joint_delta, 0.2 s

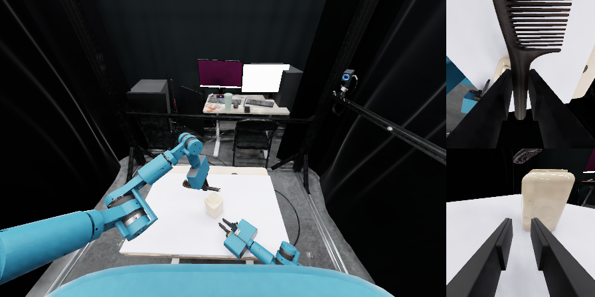R joints 103 -89 42 70 146 -5 44, 430 2 77, 65 74 -15, 75 -66 1, 21. L joints -136 -104 135 -67 -33 100 -128, 557 93 199, -2 -20 -98, 97 -23 3, 18. Torso joints 173. Base. Camera 57 -1 834, 79 1 -61, 1 -100 0

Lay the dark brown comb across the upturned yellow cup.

R500500500500500500500501 L481479594539450446421482 B500500500
